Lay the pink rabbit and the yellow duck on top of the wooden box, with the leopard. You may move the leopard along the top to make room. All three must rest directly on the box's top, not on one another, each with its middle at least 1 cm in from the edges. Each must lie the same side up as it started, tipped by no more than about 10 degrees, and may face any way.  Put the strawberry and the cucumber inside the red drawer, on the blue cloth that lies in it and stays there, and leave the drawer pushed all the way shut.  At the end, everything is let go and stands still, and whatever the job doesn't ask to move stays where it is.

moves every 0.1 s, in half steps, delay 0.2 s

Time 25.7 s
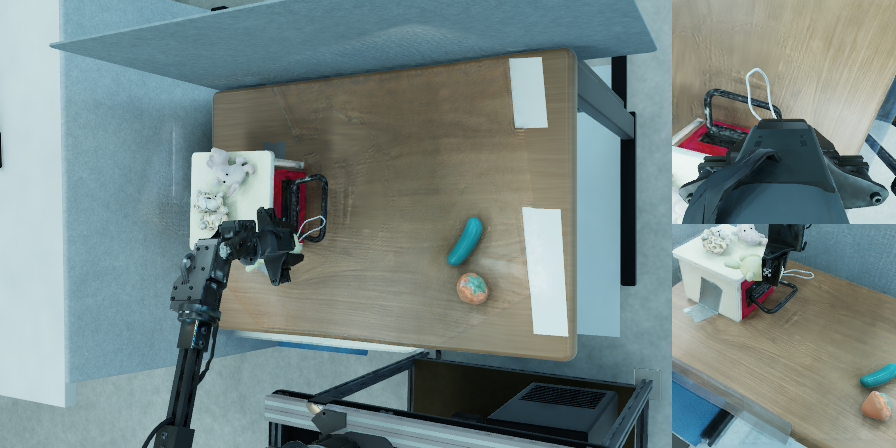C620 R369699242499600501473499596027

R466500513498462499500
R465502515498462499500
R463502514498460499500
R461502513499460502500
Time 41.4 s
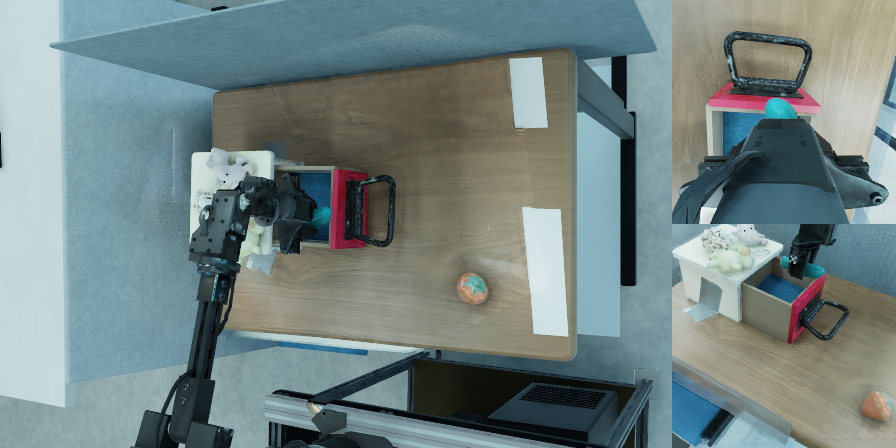C620 R375699250499599488498512599023

R467546503498510499490
R472558496
R483556493
R490554490
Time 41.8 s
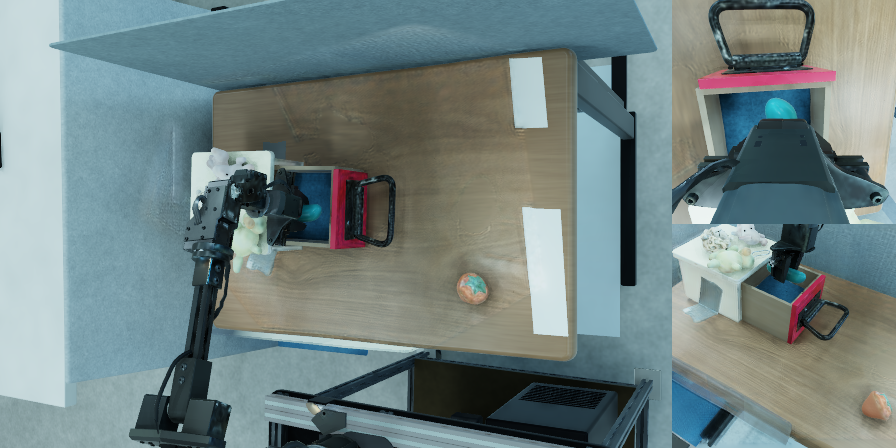C620 R368706252499599487509513599023

R493540492
R494528494
R495514497499500502514
R495508497499500502508
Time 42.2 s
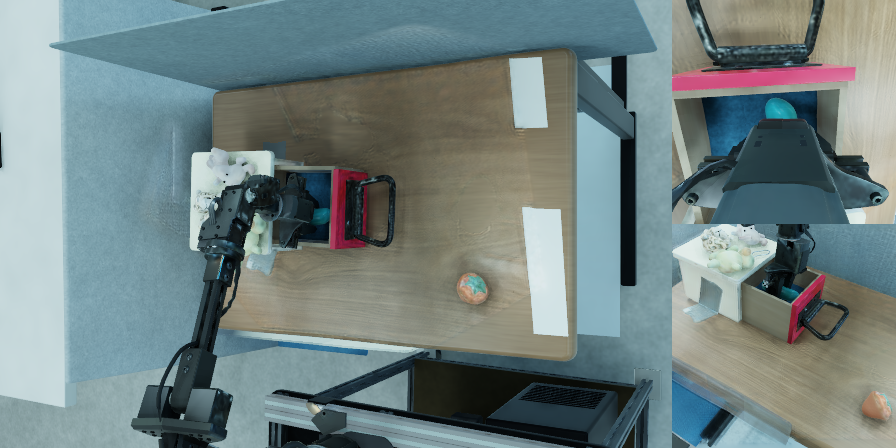C620 R367715251499599486508514599023

R495504497
R495506497
R494506499
R494504499
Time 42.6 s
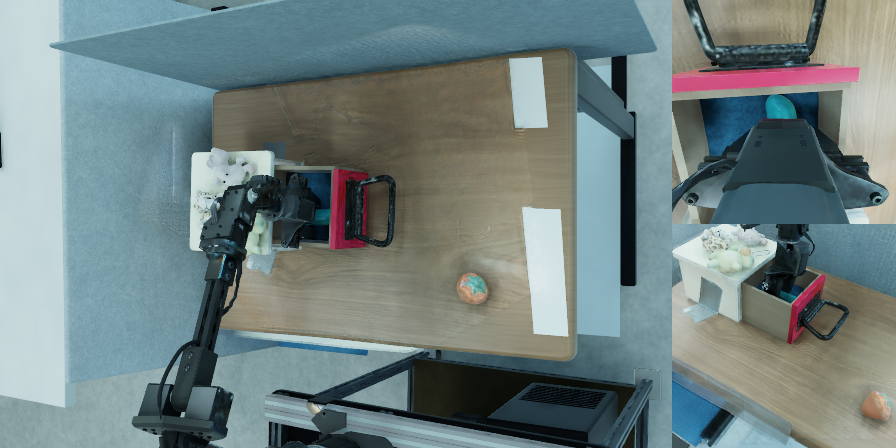C620 R367715251499599486508514599031

R496502498
R499486502
R500474504
R504450509
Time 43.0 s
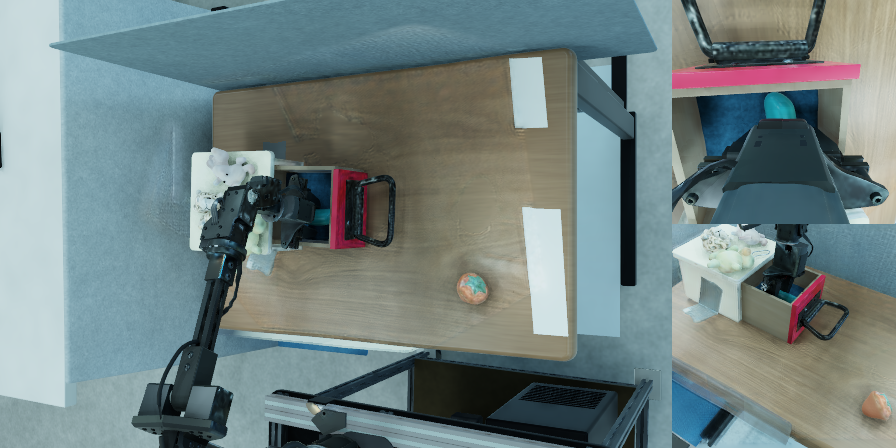C620 R366716251499599486508514599031

R507432513
R506426515
R502430513
R502456508
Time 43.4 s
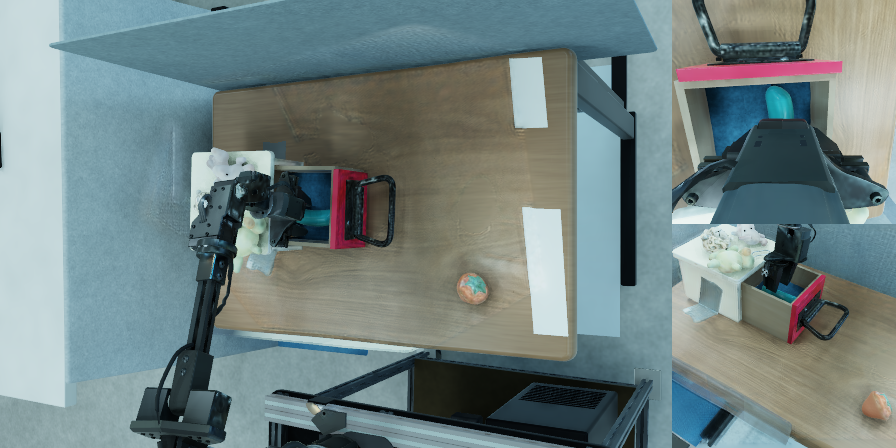C620 R366708251499599483508517598031

R504482505
R504492500
R504494500
R504494500
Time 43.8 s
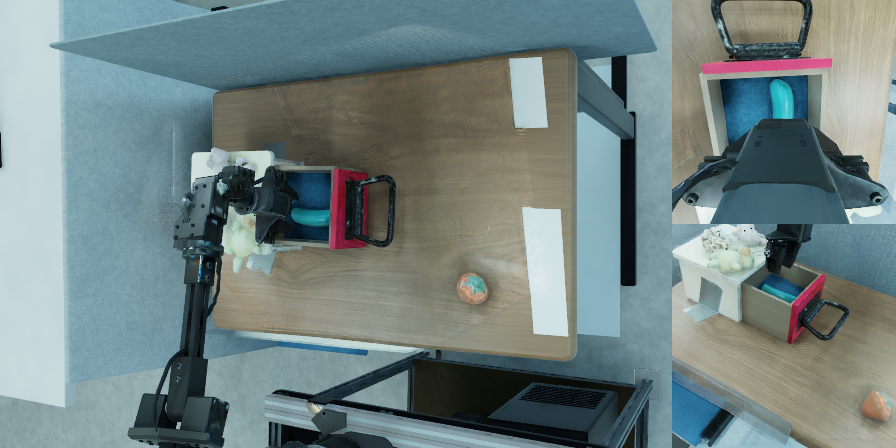C620 R366702252499599485508515598031

R504492500
R504494502
R502496501
hold
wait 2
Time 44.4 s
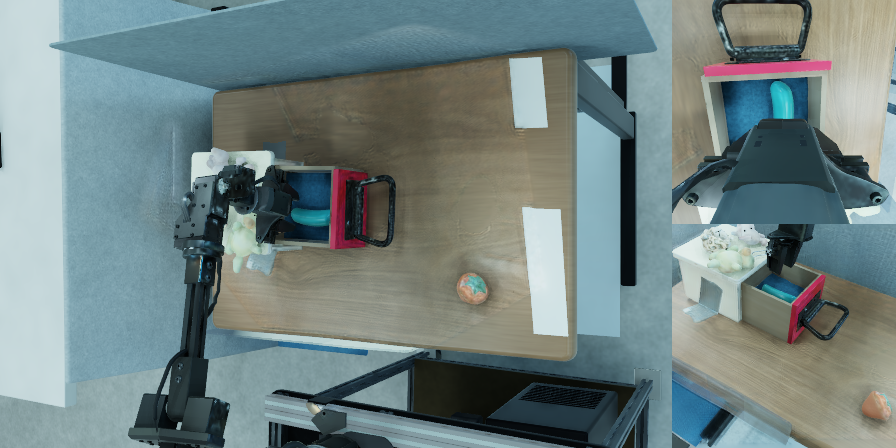C620 R367701253499599485508515598031

hold
R518496492502494501521
R534492484504488502521
R555492478505484503511
R567498473506480501500
R572498468504480500500
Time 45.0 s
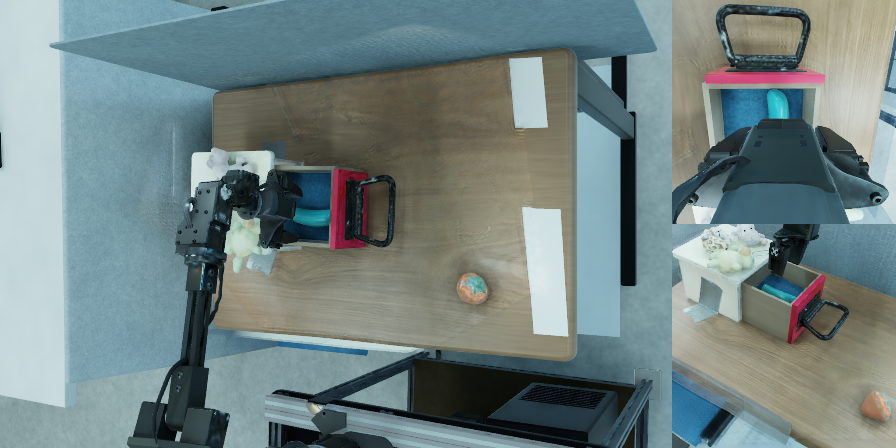C620 R371699251499599486500514599050

R547500480503490499500
R547508480504490500500
R559520475504480500500
R569522469504480500500
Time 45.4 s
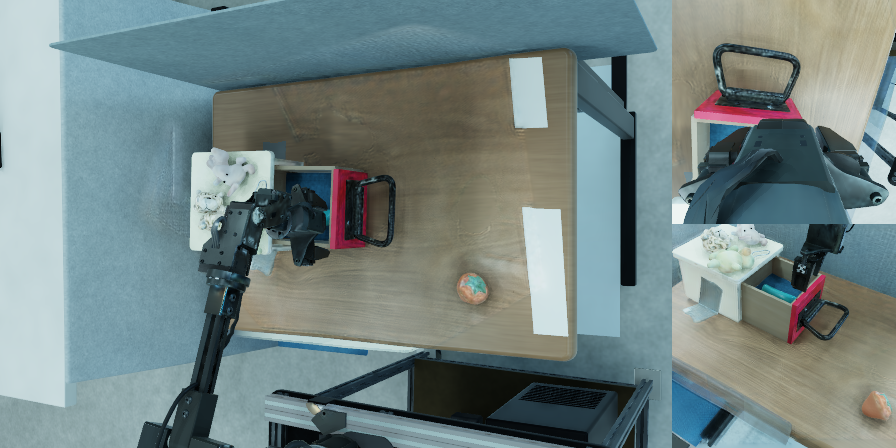C620 R381699246498599489487511599051

R548514478503492499500
R548516478501492498500
R559526475504480497500
R565532467503480499500
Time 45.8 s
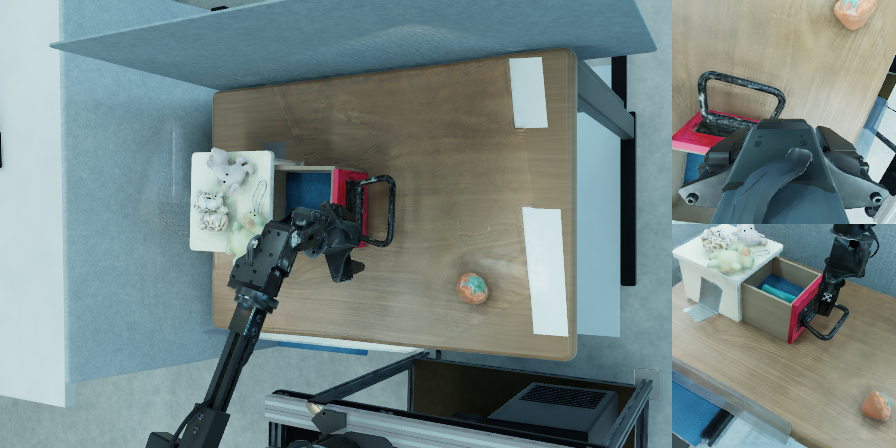C620 R392702242497600492474507596051

R547520476503490499500
R546522477503490499500
R555530473503482499500
R562536465503482499500
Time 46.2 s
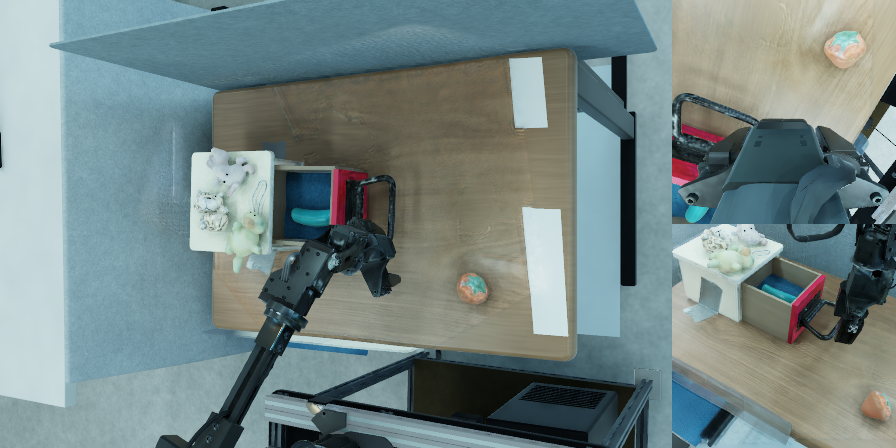C620 R401706237498600494461505592051

R543524475503492499500
R537520477500492500500
R541526479500486500500
R541526479502488501500
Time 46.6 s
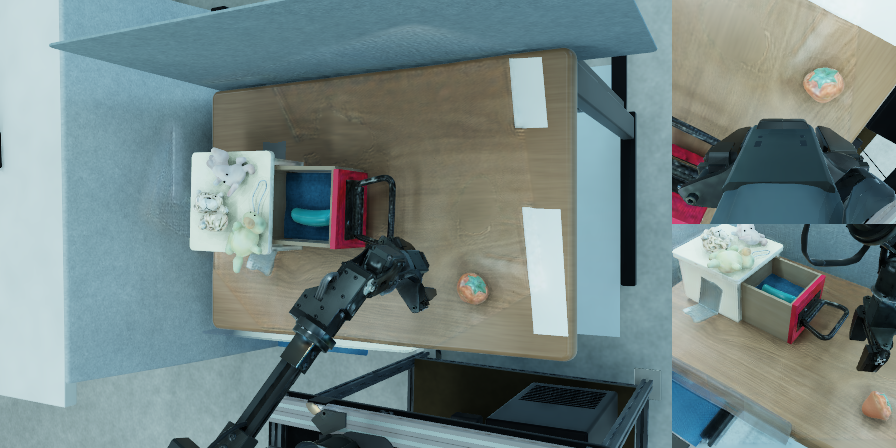C620 R411710233500600498450502587051

R531522480502494501500
R525518484500496500500
R518518487500494500500
R517516489500496500500
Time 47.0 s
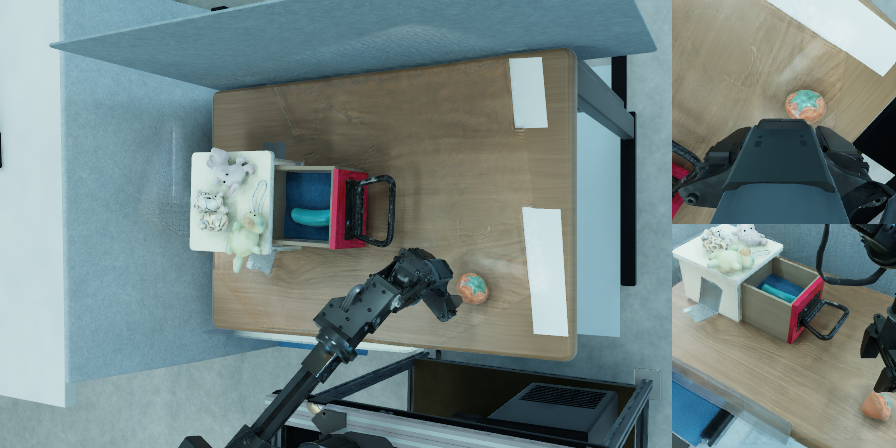C620 R418713230500600499442501582051

R515516490499496502500
R514514491
R510512494500498500500
R510510494500496500500
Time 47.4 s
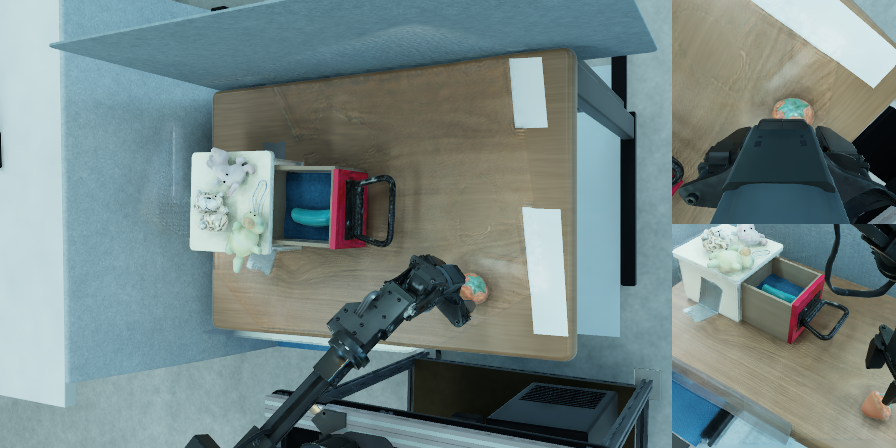C620 R421714228500600499439500579051

R510512494500494500500
R510512494
R505508498
R503506499
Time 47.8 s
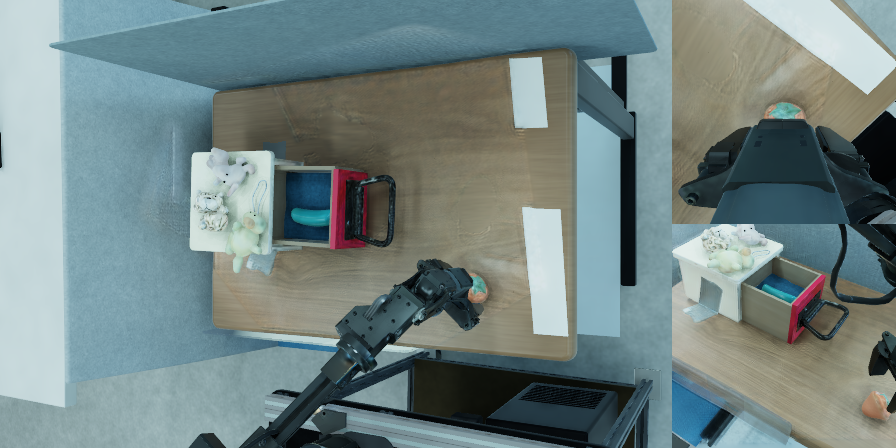C620 R423715227500600499436500577051

R500506500
R498506499
R500506500
R500506500
R500506500
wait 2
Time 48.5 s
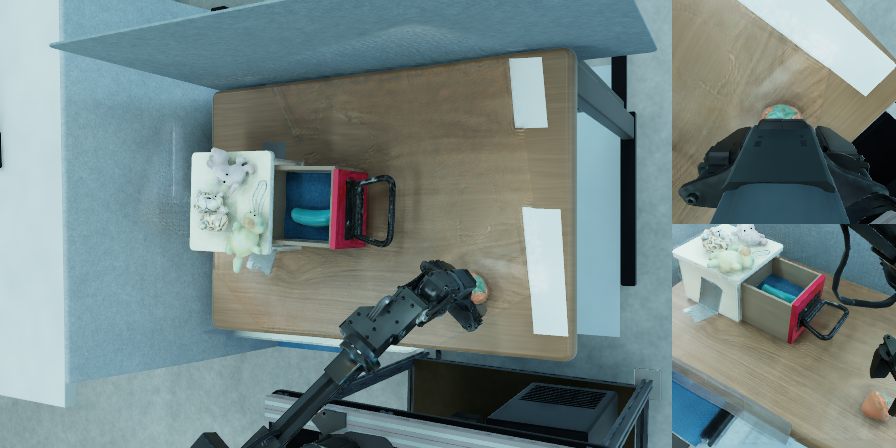C620 R424716227500600500437500577051

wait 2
R498512499
R497522501
R496534498
R496540498
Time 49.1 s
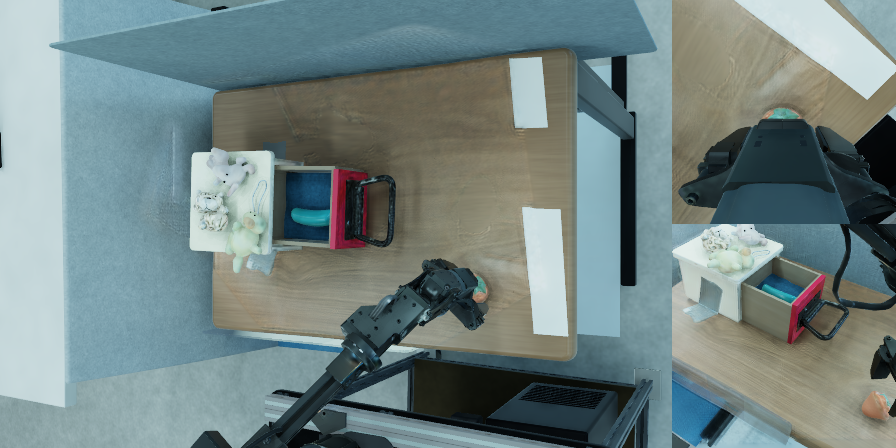C620 R424717227500600500437500577051

R494536499
R491530500
R494520499
R496512500
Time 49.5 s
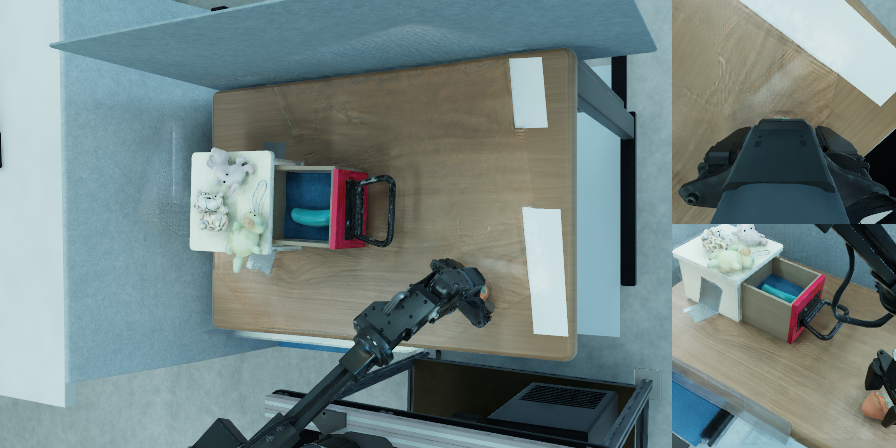C620 R424724227500600500437500577051

R497506501500500500477
R497502501500500500477
R497500501500500500486
R497500501500500500487
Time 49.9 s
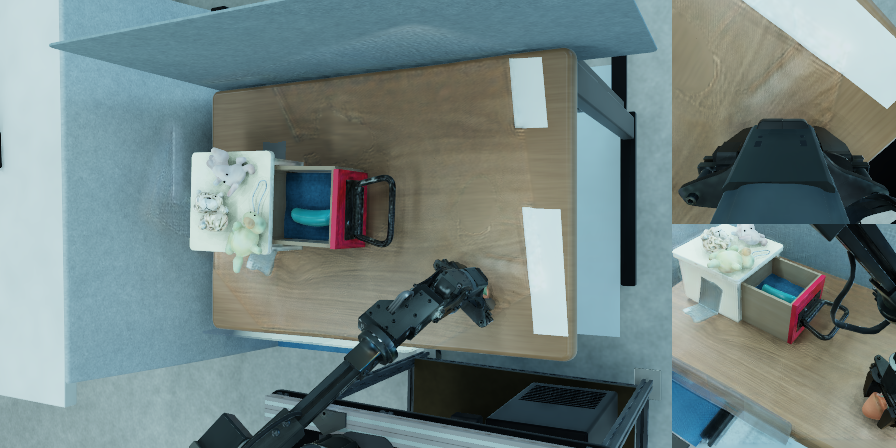C620 R424726227500600500437500577042

R496502500499500502487
hold
R498478504
R500456504
R502434505
R505418507
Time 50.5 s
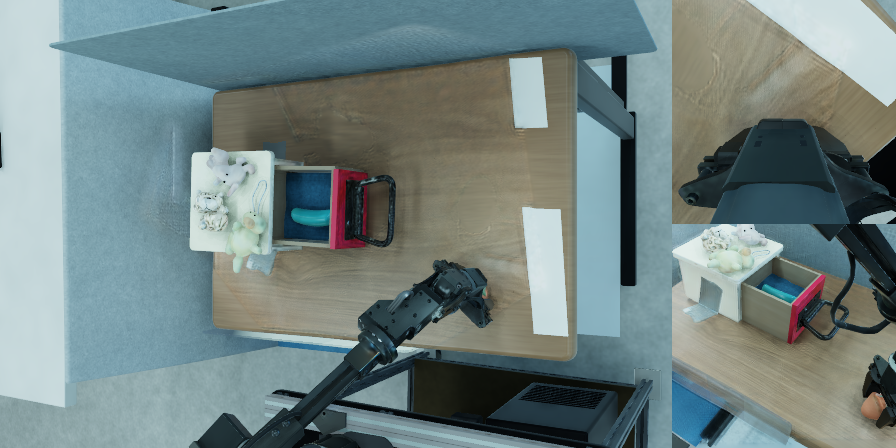C620 R423726226499600498437500577041

R505444507505500496490
R506474506
R503490504
R501494503
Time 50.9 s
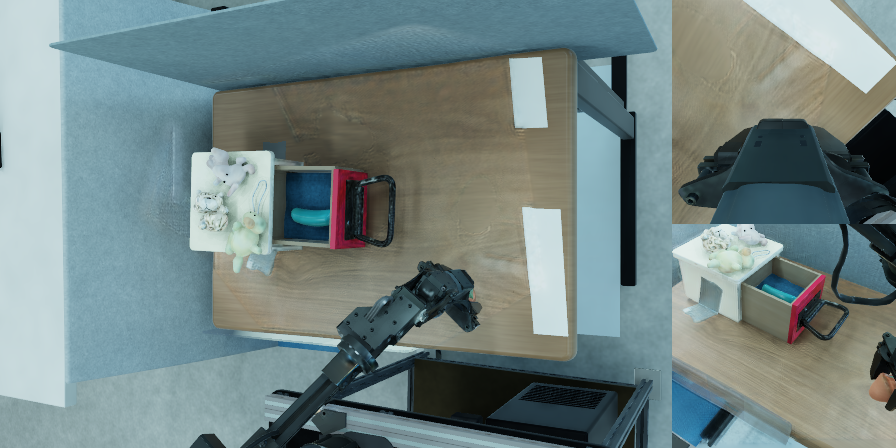C620 R423715226499600499436500577041

R502494501
R504494502
R502496501
hold
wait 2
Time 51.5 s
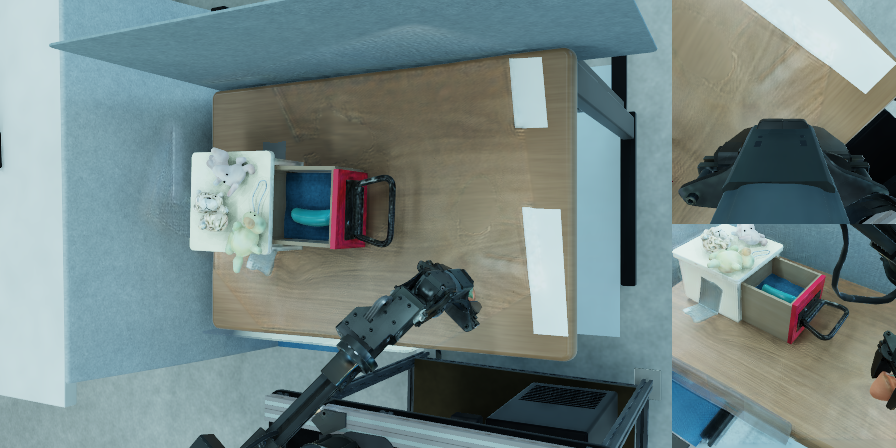C620 R423715227499600499436500577041

R485492510501494503490
R472488519501488503490
R453482532501480503490
R439478537503474504490
R435478540503470504490
R435476540503472504490
